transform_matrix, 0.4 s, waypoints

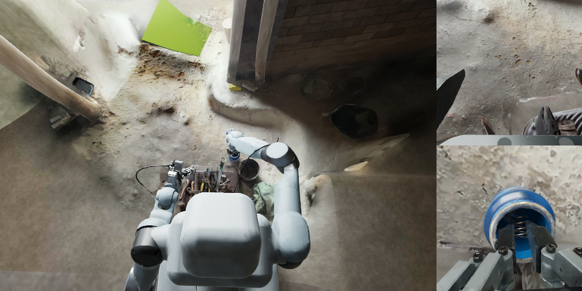R 518 -79 62, 7 -5 -100, 26 -96 7, 13. L 411 214 231, 79 -11 -60, -15 -99 -1, 101. Camera 27 7 1533, 35 1 -94, 4 -100 0
right matrix: 0.964 0.257 0.070 0.518 0.261 -0.964 -0.053 -0.079 0.054 0.070 -0.996 0.062; gripper: 0.013
left matrix: 0.595 -0.145 0.790 0.411 -0.095 -0.989 -0.110 0.214 0.798 -0.009 -0.603 0.231; gripper: 0.101

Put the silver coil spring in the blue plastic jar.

right matrix: 0.964 0.257 0.070 0.518 0.261 -0.964 -0.056 -0.081 0.053 0.072 -0.996 0.053; gripper: 0.000
